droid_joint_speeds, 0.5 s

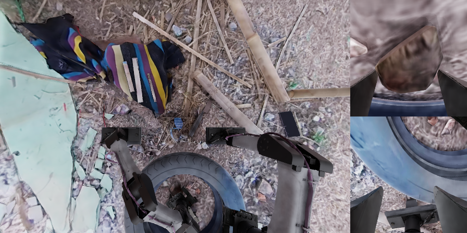R joints 168 88 89 -71 0 2, -297 -237 300, -33 7 -94, 24 97 -1, 73. L joints -137 148 117 -55 0 0, -346 -16 36, -6 -5 -100, -67 74 0, 86. Camera 53 3 854, 7 -1 -100, 0 -100 1

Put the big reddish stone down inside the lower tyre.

[0.00, 0.00, 0.00, 0.00, 0.00, 0.00, 0.17, 0.00, -0.26, 0.05, -0.23, 0.01, 0.00, 0.00]
